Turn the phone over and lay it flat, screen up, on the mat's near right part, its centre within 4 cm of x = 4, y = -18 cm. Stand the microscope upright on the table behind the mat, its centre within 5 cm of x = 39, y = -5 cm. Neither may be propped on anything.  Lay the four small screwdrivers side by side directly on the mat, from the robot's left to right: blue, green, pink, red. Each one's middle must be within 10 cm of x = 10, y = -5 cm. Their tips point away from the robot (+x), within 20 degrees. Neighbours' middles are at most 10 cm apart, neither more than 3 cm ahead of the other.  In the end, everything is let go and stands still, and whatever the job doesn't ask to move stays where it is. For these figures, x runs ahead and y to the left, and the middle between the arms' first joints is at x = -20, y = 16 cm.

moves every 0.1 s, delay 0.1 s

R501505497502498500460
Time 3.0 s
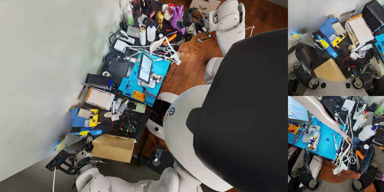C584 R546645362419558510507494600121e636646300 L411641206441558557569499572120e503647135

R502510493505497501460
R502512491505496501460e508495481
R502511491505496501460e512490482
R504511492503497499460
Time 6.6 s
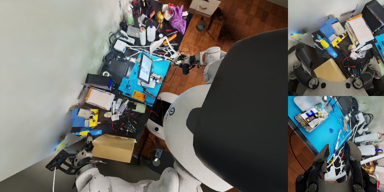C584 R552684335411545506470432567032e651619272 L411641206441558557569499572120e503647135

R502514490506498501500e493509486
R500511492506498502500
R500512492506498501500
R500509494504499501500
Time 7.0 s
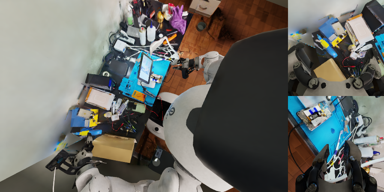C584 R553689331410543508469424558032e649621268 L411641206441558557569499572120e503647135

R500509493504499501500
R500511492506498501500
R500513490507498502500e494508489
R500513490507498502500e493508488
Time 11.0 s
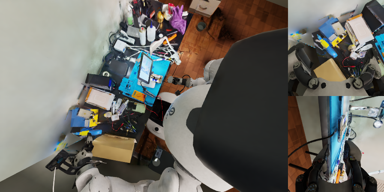C584 R550717311405524518476403502032e641635263 L411641206441558557569499572120e503647135

Re502500504
Re502499504
hold
hold
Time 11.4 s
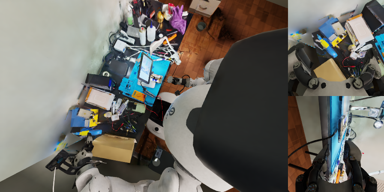C584 R549717311405524518476403502032e641636264 L411641206441558557569499572120e503647135

hold
R494500501
R488500502
R486499503501501501500
R485499503
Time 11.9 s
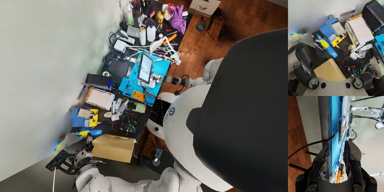C584 R547718311405525518475403502032e640637264 L411641206441558557569499572120e503647135

R484499503e501505511
R486498503e504503515
R486499502
R486499502
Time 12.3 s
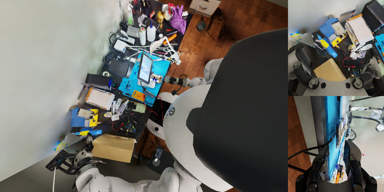C584 R543718312405524519476403502032e640638267 L411641206441558557569499572120e503647135

R485498503
R486499503e502504515
R489500502e504502518
R490500500
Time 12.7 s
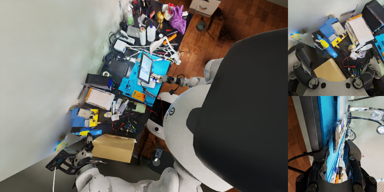C584 R538717314405524520476403502032e640640269 L411641206441558557569499572120e503647135

R490501499
R489501500
R492501499e503501517
R496499500500499500468e505499516
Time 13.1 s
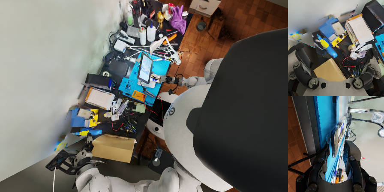C584 R535718314405524520476403502031e640641272 L411641206441558557569499572120e503647135

R498499498500499500468
R499499499500500500480
R499499499500500500491
R500500499500500500491
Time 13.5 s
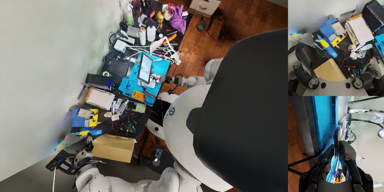C584 R534718314405524519476403502010e641641275 L411641206441558557569499572120e503647135

R500500499500500500491
R501496500500500503491
R502493501499500507491
R503490503497501510491e501501513
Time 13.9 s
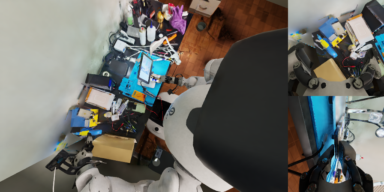C584 R534716314404520519480402502009e641641276 L411641206441558557569499572120e503647135

R503488504496501512492e501502514
R503489503497500510493
R502490502498500509494
R501494502499501505494
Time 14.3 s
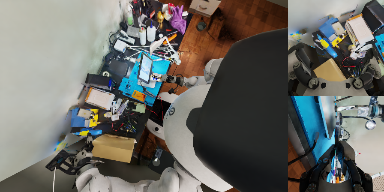C584 R536711315402507520494400507007e641642279 L411641206441558557569499572120e503647135

hold
hold
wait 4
R502497502494501502494
R504495503488502503494
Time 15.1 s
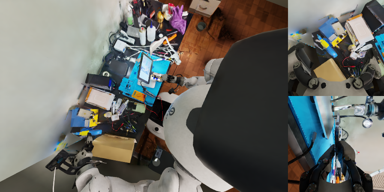C584 R536710316402504521497401510007e641642281 L411641206441558557569499572120e503647135

R507495502484501503494
R509494501482501504494
R509494502482502504494e506491499
R509494501482502504494e505492495
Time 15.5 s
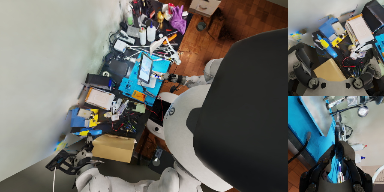C584 R539708318403505523503406533007e643639284 L411641206441558557569499572120e503647135

R510493504482504505494
R510494504481504505494
R509494503481503505494
R508494503482503505494
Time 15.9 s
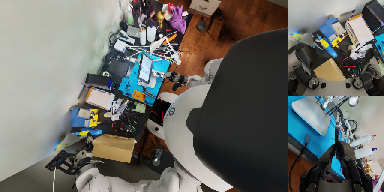C584 R543706320404505528512419557007e645636284 L411641206441558557569499572120e503647135

R508494503482503505494
R508494502482503506494
R508495502482503506494
R508496503482503506494
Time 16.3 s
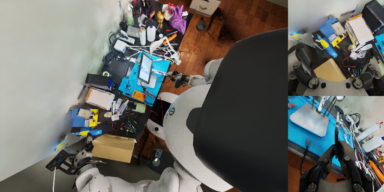C584 R546705322405506532522441577007e647632284 L411641206441558557569499572120e503647135

R507496503482503506494
R507496503482503506494
R506496503482503507494
R506497503482503507494
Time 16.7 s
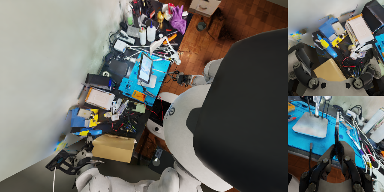C584 R549704323406507534530462588007e648631284 L411641206441558557569499572120e503647135

R506498503482503506494
R507498503483504506494
R506498503483504507494
R505499502482504508494
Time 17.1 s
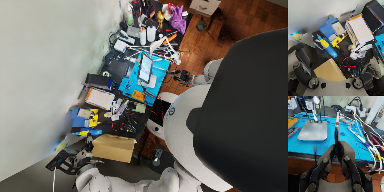C584 R551704324408508538537489592007e648629284 L411641206441558557569499572120e503647135

R505501502482503508494
R506502502482503507494
R505502503483504507494
R504503502482504507494
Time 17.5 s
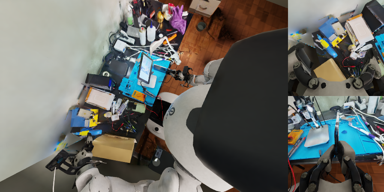C584 R553705325409508541541518589007e648629284 L411641206441558557569499572120e503647135

R504504501482503508494
R504504502483503508494
R503505503483504508494
R502506502482504508494
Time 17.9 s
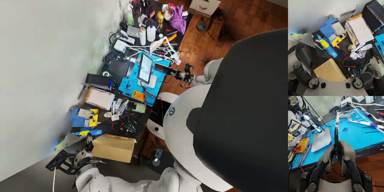C584 R555707326410509543543544579007e648630284 L411641206441558557569499572120e503647135

R502506501482503508494
R502506501483503508494
R502507502483503508494
R501508501483503509494
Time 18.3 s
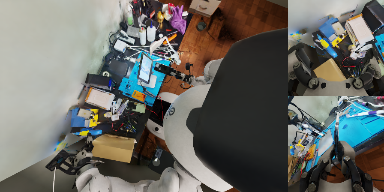C584 R555709326412511546540568562007e647632285 L411641206441558557569499572120e503647135

R501508501483503509494
R501508501483504509494
R501508501483504509494
R500509501483503509494
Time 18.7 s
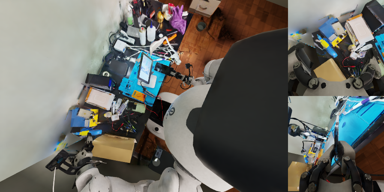C584 R556713327413511548533585540007e646634288 L411641206441558557569499572120e503647135

R500506500490501505494
R500505500491501505494
R500506500488502507494
R499505500490502506494
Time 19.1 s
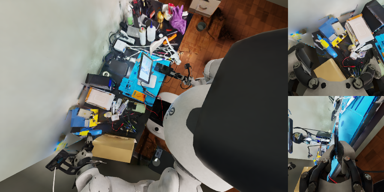C584 R556715327414512549526594523007e645636291 L411641206441558557569499572120e503647135

R499505500491501505494
R500505500490502506494e496504514
R500505500491502506494
R500504500493501504494
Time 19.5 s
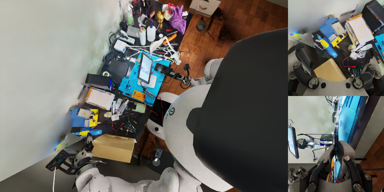C584 R556718327414513550519598508007e643638293 L411641206441558557569499572120e503647135

R500503500496500503494
R502502502498501503494e495509445
R504503504499502502494e492509452
R506503507499504501494
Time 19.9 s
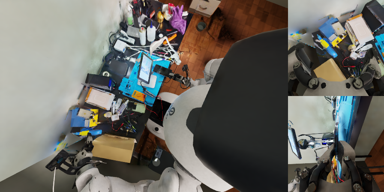C584 R555720325414513549516599501007e642640282 L411641206441558557569499572120e503647135

R502503504499502502494
R501503501498501502494e494506489
R502503503e496504493
R501503503499501501494
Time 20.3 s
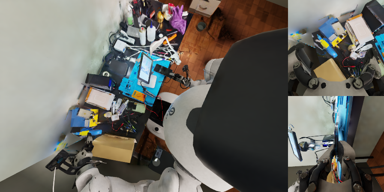C584 R555721326414513550514599499007e640642276 L411641206441558557569499572120e503647135

R501504501498501501494
R501505501498501501494
R501504500498500501494e495504491
R502502500
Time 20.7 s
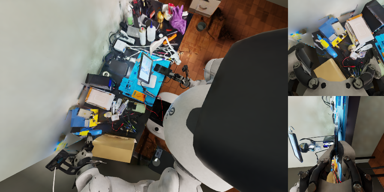C584 R555722326414512550512599496007e639643276 L411641206441558557569499572120e503647135

R503501501
R502501501
R502501501
R502501501
hold
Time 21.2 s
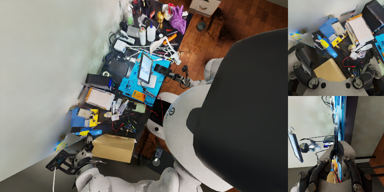C584 R555722326414513550512599496007e638644274 L411641206441558557569499572120e503647135

hold
hold
R501506500499500497526
R501511500497500494526
R500507500498500496520
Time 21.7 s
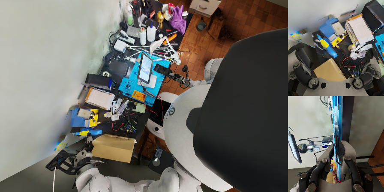C584 R556724326415516550515599494019e638644273 L411641206441558557569499572120e503647135

Re498501494
R505499497500499499500e501497492
R510498494499498498500
R514498493498497497500
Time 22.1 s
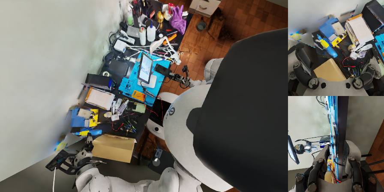C584 R557726326415519549518598493031e638643272 L411641206441558557569499572120e503647135

R514498493498496496500
R512499493498496496500e505490492
R511498493498496497500e504490489
R512496494498498497500
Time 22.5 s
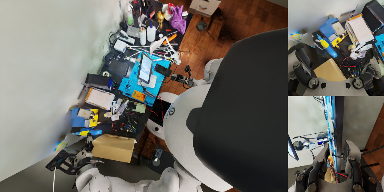C584 R562725323414525544524597491031e641638271 L411641206441558557569499572120e503647135

R508497497
R504495496497499499500
R501492496495498500500
R499485493491498501500e508484495
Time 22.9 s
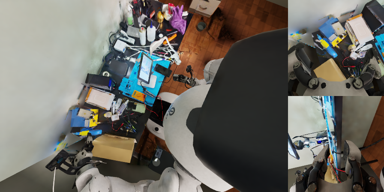C584 R565724321414529542526596488031e643635270 L411641206441558557569499572120e503647135

R496480492488498502500e509480494
R494477494487499503500
R491479494486499504500
R485479494485499506540
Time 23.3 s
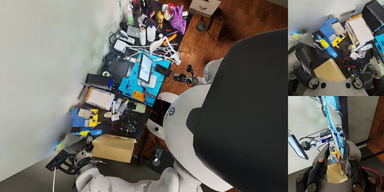C584 R563716319412534534523592469031e647627270 L411641206441558557569499572120e503647135

R480480493484499508540
R477481494484499509540
R475483494484499509523
R474483495484500510512e499504503
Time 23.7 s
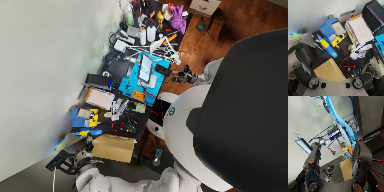C584 R556710317409531527514585450078e649625274 L411641206441558557569499572120e503647135

R473483496484500510500e498506501
R473482497484501510500
R473482497484500510500
R473482496484500510500
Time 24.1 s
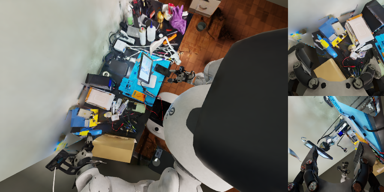C584 R546703315406525522503572430085e649627275 L411641206441558557569499572120e503647135

R473482497484500510500
R473482496484500510500
R474482496485500510500
R474481495485501511500
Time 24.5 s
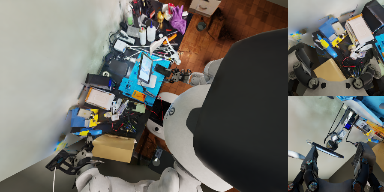C584 R536697314403517518494553415085e647630277 L411641206441558557569499572120e503647135

R474480495484501511500
R475478495484500511500
R476478495484500510500
R476478495484500510500
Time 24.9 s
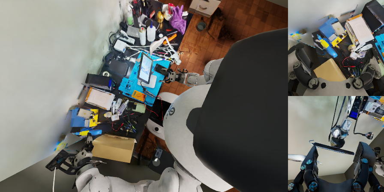C584 R527688312402507516487530406085e645634277 L411641206441558557569499572120e503647135

R476476494484500510500
R479478494486500510500
R481480494488500509500
R489489496493500505500
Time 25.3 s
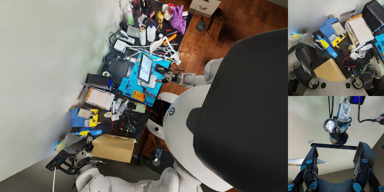C584 R518680310401498516484507402085e643638276 L411641206441558557569499572120e503647135

R495495498
hold
hold
R493499500
R487499501
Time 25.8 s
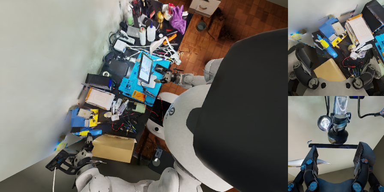C584 R516678310401496516484503401085e642639275 L411641206441558557569499572120e503647135

R484498501
R485498501
R489499501
R489500502
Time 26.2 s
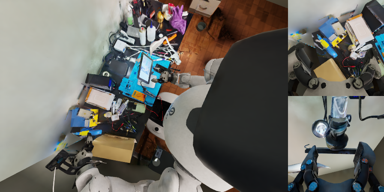C584 R511677310401495516484502401085e639643276 L411641206441558557569499572120e503647135

R488501502
R487500502
R488500501
R490500501
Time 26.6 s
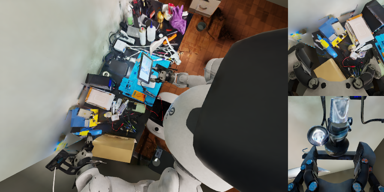C584 R506677311401495516484502401085e637646277 L411641206441558557569499572120e503647135

R491500502
R491501502
R494500501
R495500500
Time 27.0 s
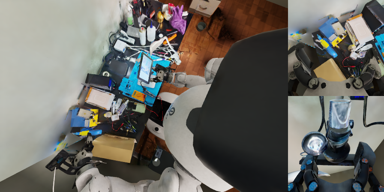C584 R503677312401495516484503401085e634649277 L411641206441558557569499572120e503647135

R495501501
R494501501
R494501501
R495500500
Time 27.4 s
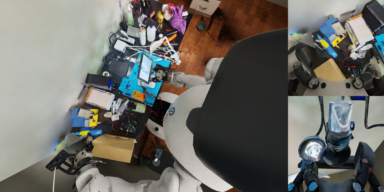C584 R501678312401495516484503401085e633650277 L411641206441558557569499572120e503647135

R495500500
R496500500
R497501501
R498501500501500499460
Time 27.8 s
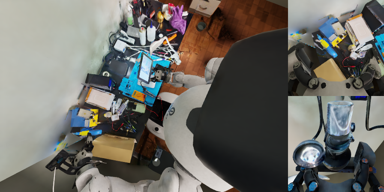C584 R499677312401495516484503401085e632651278 L411641206441558557569499572120e503647135

R499501500501500499460
R499500499500500500460
R500499500500500500460
R500499500500500500460
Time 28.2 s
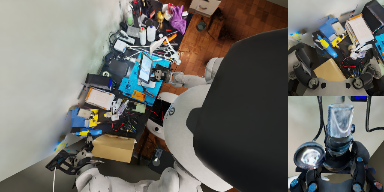C584 R499678312401496516484503401064e632652278 L411641206441558557569499572120e503647135

R500499500500500500460
R500493500
R500487500
R500488500
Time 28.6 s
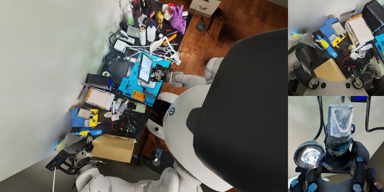C584 R499678312401498516484503401064e632651278 L411641206441558557569499572120e503647135

R499489501
R499493501
R499493501
R499493501
R499493501
